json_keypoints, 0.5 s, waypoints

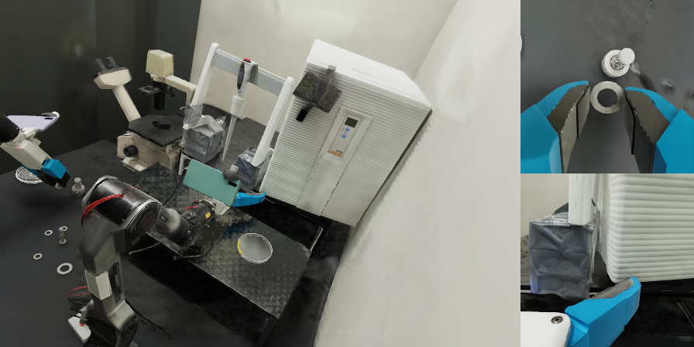R 517 -300 213, 100 -5 -6, -5 -100 1, 157. L 270 205 78, 49 -8 -87, 26 -93 24, 31. Camera -242 -525 782, 82 19 -54, 38 -88 27
{"right": {"points": [397.8, -294.1, 220.5, 521.7, -211.9, 212.3, 513.1, -388.3, 214.1]}, "left": {"points": [211.9, 214.8, 182.2, 277.0, 180.6, 83.9, 263.5, 228.6, 71.7]}}

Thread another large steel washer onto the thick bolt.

{"right": {"points": [397.8, -294.1, 220.4, 521.7, -211.9, 212.2, 513.1, -388.3, 214.2]}, "left": {"points": [210.3, 220.4, 194.8, 278.1, 192.3, 97.7, 267.4, 229.7, 87.8]}}
